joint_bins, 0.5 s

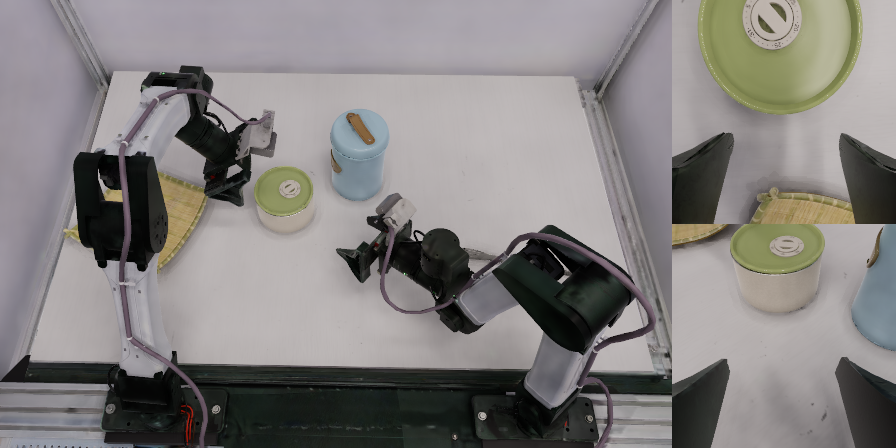R joints 41 102 23 71 -10 -1, 297 -10 87, 63 77 -13, 78 -63 -1, 78. L joints -4 123 104 -73 39 89, 403 200 98, -5 -63 -78, -100 4 3, 78. Camera -175 13 945, 50 2 -87, 2 -100 0

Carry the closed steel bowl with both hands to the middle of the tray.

135 168 167 130 135 127 231 138 145 125 132 147 145 230
